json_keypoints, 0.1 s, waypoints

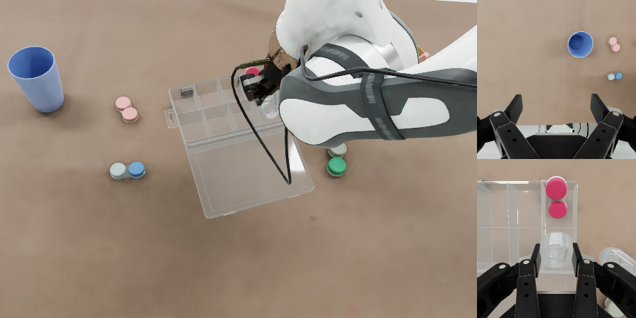R 550 -71 73, 29 14 -95, 35 -94 -3, 40. L 522 417 356, -4 0 -100, -2 -100 0, 87. Camera 6 -5 711, 54 -2 -84, 4 -100 5
{"right": {"points": [515.0, -87.7, 186.1, 539.4, -42.9, 73.4, 560.6, -99.1, 71.7]}, "left": {"points": [526.3, 416.8, 476.2, 520.6, 363.6, 356.3, 522.9, 470.5, 356.4]}}

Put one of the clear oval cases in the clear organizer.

{"right": {"points": [514.9, -84.4, 171.9, 548.5, -61.1, 58.6, 555.6, -80.7, 58.6]}}
